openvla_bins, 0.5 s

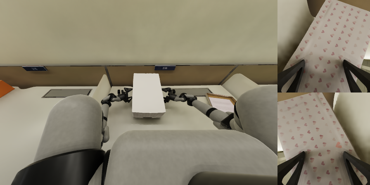R 206 8 728, -78 -30 54, 4 86 52, 85. L -63 7 727, 78 -31 54, 1 -86 -51, 84. Base. Camera 642, 0 -69 -72

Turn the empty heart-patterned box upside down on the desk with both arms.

120 118 150 128 150 144 242 122 121 152 127 98 113 239 128 128 128
